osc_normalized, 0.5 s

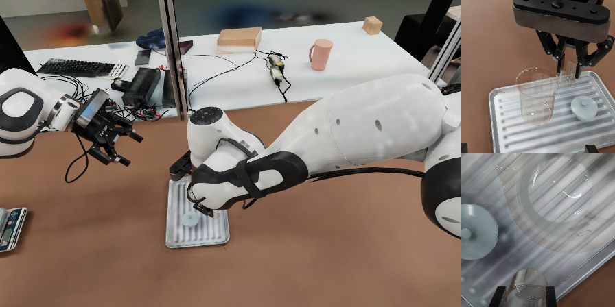R 469 -45 69, 0 -1 -100, 70 -71 1, 35. L 613 151 199, -28 -74 -61, -93 36 0, 88. Camera 0 0 810, 67 -13 -73, -20 -98 0

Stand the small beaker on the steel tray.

[0.006, -0.010, -0.101, 0.001, 0.001, -0.001, 0.88, 0.000, 0.000, 0.000, 0.000, 0.000, 0.000, -1.00]
